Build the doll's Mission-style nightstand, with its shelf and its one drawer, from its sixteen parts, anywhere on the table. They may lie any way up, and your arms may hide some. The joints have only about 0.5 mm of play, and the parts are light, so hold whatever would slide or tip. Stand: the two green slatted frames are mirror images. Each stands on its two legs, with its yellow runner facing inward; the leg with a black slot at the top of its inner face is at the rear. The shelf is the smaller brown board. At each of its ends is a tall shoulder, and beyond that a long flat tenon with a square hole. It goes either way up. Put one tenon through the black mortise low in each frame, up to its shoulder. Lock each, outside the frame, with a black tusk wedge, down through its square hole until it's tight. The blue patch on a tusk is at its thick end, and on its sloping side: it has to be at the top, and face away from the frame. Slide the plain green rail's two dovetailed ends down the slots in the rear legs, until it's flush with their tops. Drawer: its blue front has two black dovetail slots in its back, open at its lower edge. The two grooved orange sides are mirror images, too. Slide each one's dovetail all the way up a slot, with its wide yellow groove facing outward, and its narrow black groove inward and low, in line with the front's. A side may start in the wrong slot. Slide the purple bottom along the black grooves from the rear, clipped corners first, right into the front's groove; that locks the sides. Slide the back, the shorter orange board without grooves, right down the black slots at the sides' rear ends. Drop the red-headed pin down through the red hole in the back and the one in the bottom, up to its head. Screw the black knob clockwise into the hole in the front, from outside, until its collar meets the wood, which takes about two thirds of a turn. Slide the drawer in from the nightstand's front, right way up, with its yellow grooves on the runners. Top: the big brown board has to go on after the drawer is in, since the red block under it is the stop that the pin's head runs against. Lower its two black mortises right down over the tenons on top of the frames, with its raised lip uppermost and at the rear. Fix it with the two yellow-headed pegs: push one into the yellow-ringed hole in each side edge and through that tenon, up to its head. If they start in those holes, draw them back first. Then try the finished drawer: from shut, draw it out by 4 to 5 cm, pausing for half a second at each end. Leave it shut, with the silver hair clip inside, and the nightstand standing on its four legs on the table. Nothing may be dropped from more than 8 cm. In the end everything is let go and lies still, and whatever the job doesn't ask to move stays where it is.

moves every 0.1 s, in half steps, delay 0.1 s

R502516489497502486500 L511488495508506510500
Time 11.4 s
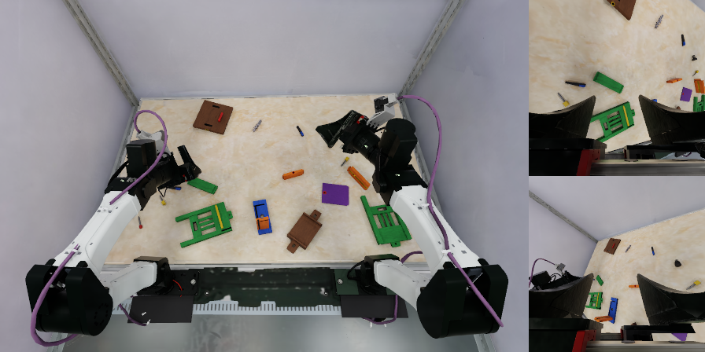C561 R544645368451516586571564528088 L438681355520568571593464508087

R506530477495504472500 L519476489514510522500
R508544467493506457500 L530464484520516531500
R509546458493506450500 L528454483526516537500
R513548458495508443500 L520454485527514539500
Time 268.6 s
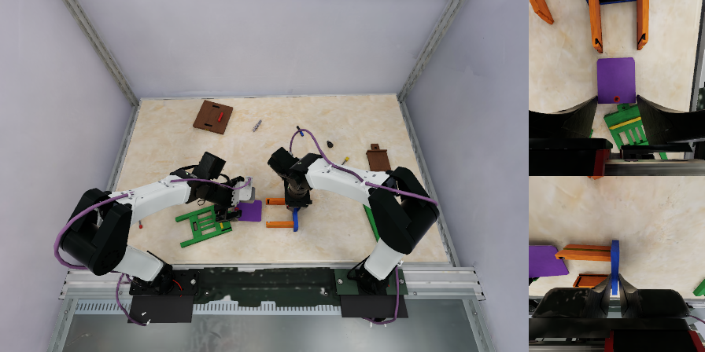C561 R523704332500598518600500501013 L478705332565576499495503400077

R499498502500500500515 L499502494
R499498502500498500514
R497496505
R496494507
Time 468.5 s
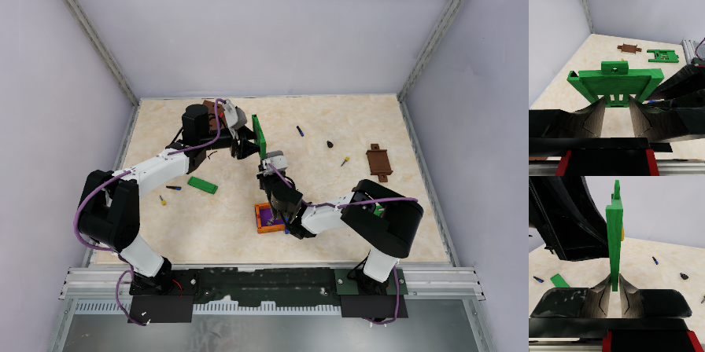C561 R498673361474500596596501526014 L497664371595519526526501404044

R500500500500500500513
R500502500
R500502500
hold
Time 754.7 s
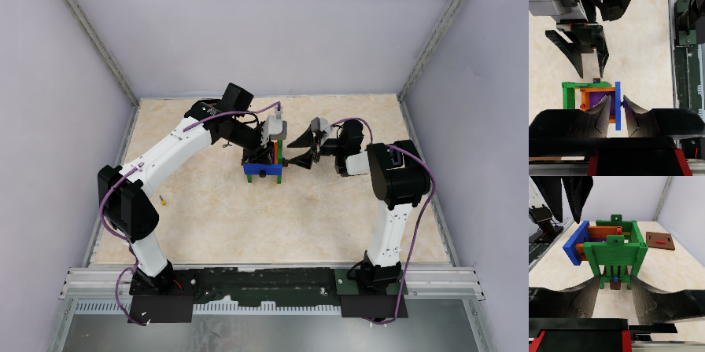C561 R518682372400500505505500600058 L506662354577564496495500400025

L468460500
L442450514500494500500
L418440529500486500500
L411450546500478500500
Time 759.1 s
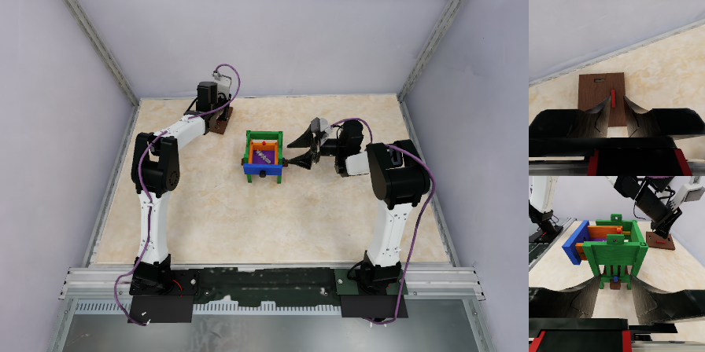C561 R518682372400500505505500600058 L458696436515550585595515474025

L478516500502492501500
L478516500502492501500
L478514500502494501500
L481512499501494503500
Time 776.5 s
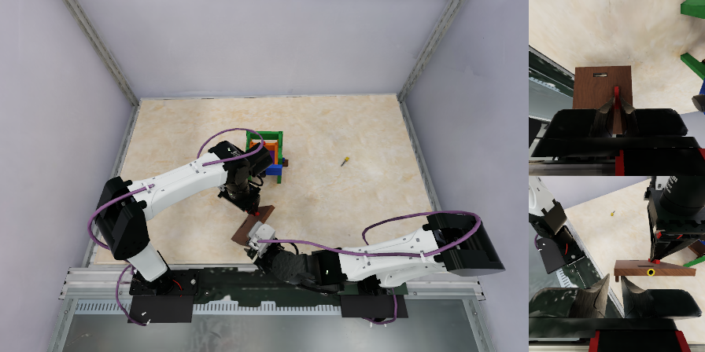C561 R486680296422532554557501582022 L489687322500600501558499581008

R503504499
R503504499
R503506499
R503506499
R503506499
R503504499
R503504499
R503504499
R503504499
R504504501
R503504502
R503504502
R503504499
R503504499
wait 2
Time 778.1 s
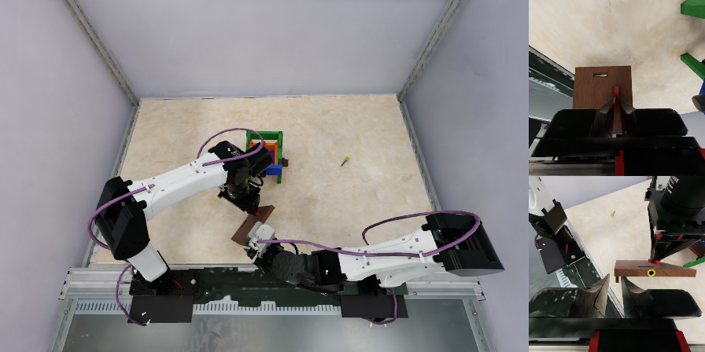C561 R486680296422532554557501582022 L489687322500600501558499581008

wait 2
R505502503499502497500
R509504508
R507504507
R506500506
R503498502
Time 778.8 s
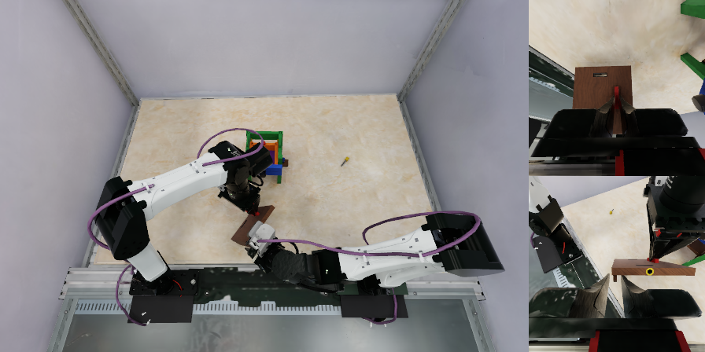C561 R487681297423533554558500582022 L489687322500600501558499581008

R502496501
R502496501
R502496501
R503496499
R501496498
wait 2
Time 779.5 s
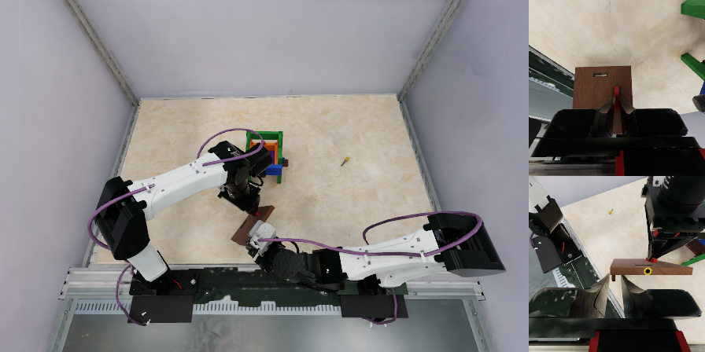C561 R487681297423533554558500582022 L489687322500600501558499581008

hold
hold
R498500499502498501478
R498500499502498501478
R500498500502500501486
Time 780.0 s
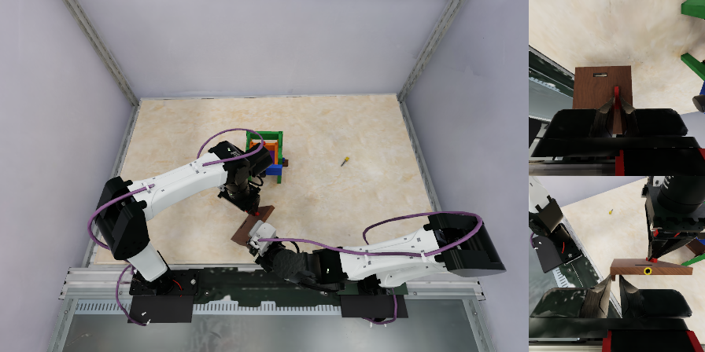C561 R487681297423533554557499582010 L489688322500600501558499581008

R499498502500500500495
R499498502500502500495
R499498502500502500495
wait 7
R501498503
R499498502
R499498502
hold
R499498504
R501498503
L500498500500500500515
L500498500500500500515
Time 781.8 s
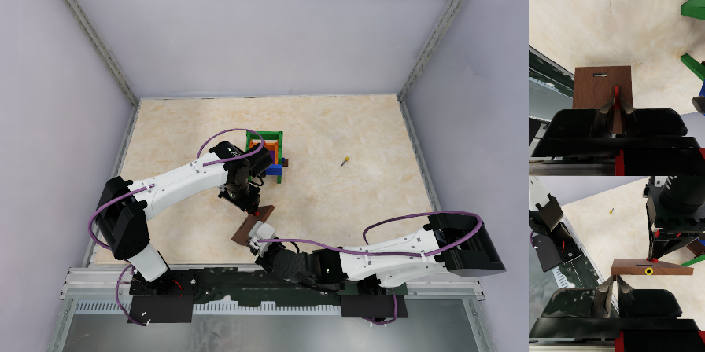C561 R487681297423534554557499582006 L489688322500600501558499582008

L500498500500500500514
R494492501
R493488500500498507495
R491486499500498507495
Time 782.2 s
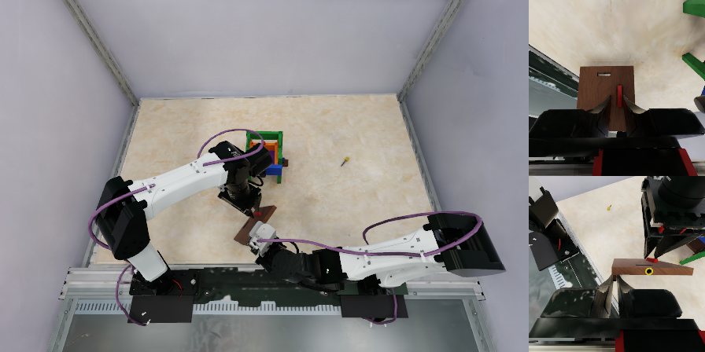C561 R488682297424536555558498581006 L489688322500600500558500581022

R492486497500498507495
R492488497500498507495 L502476501
R492488497500498507495 L502454501
R494490498 L503432502
R497494498 L503420502
L499442497
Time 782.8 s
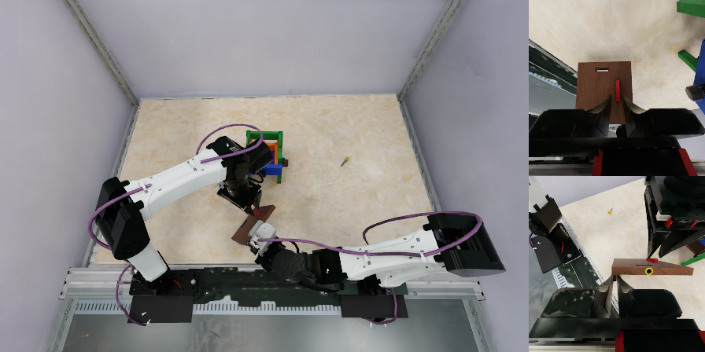C561 R487681297423533555558500581006 L490680323501600501558499581022

L494468494
L494488494
L498492496
L503492499
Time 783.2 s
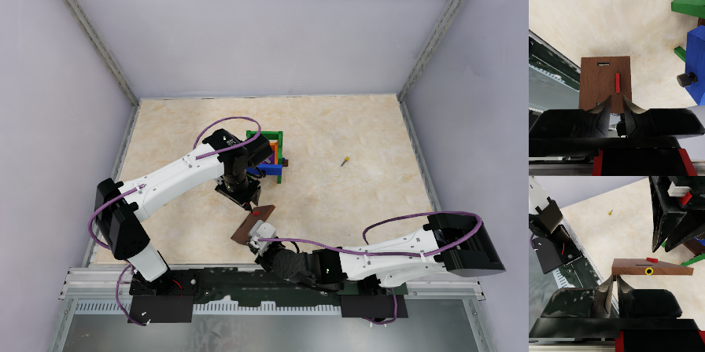C561 R487680297423533555558500581006 L489677322500600499558501581022

L506492502
L505492503
L505494503
L504496501
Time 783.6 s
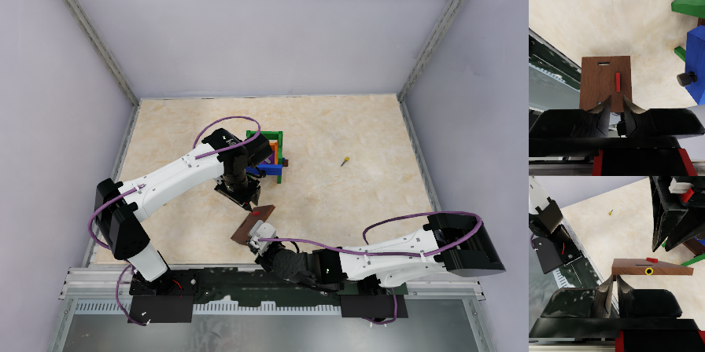C561 R487681297423533555558500582006 L489676322500600500558500581022

hold
hold
hold
hold
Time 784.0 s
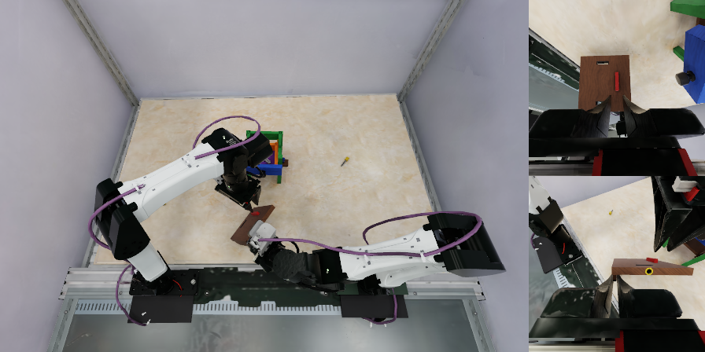C561 R487681297423533554558500582006 L489676322500600500558500582022

hold
hold
L502478501503502499500
L502456501
L499430502
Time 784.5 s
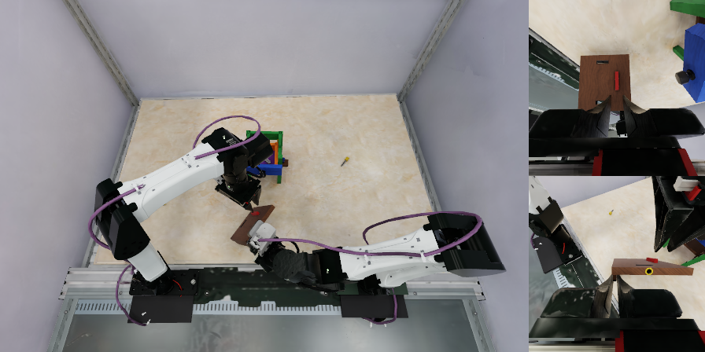C561 R487680297423533554557500582006 L490673322502600501558498581022

L492420497
R502504501 L486442493496500507500
R502504501 L485452490501500503500
R502504501 L485458490505500496500
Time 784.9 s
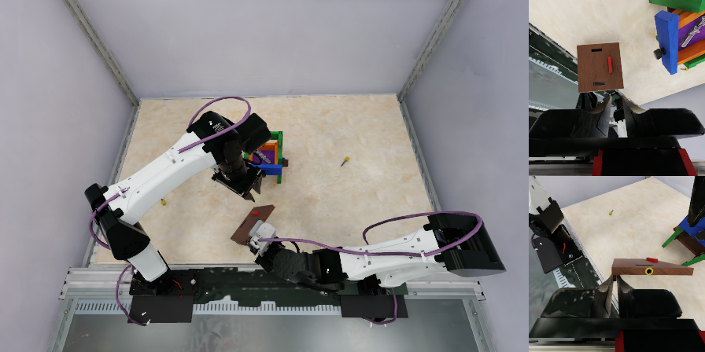C561 R487680297423533554557500582006 L491659323507600506558491581022

L489456498514504490500
L491442506523506484500
R505482496 L489442517531514490500
R508460491 L490452529534522499500
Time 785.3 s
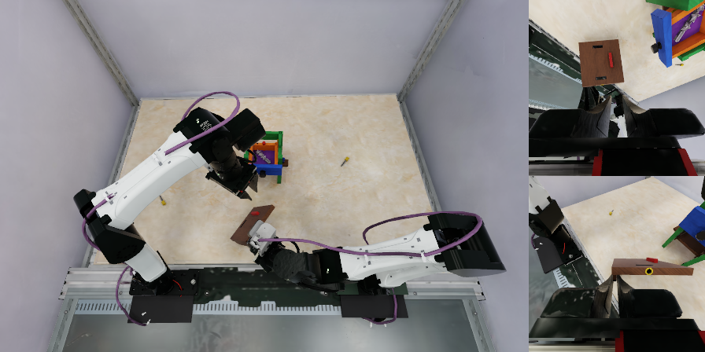C561 R487680297423533554557500582006 L490653322512599510558485580022

R513442502492504502495 L487470537533530512500
R512426515484510506495 L485484540529534522500
R509430526473516511495 L481494543529536524500
R512446532464520510495 L483504544528536526500
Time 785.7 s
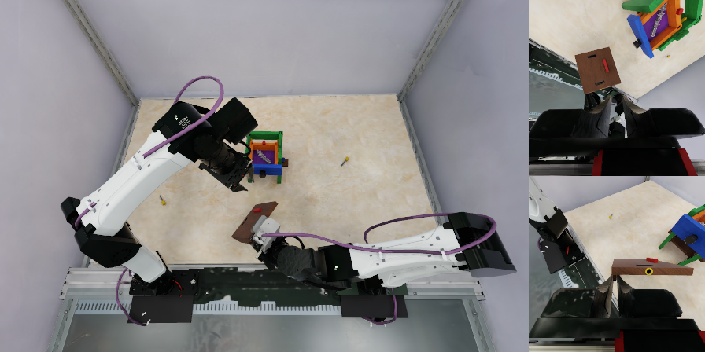C561 R489672298423532554558503581006 L489645325515596523565473571022

R517464533458520508495 L483510544532536521500
R517470528457518507495 L486506546536534515500
R513468523456518512495 L490502551540534508500
R512464522455518513495 L488500550544534503500
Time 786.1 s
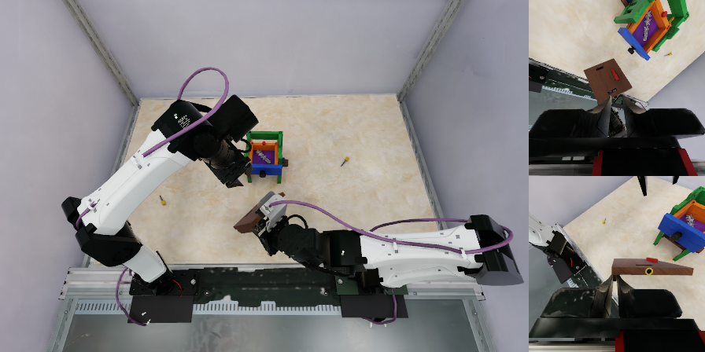C561 R491666305427538557567518572006 L486645328512594531577472557022

R509464523456518516495 L490494554546532500500
R509464523456518516495 L495492557547532498500
R509464523456518516495 L497494563547530498500
R508462520454518518495 L499498567547530498500
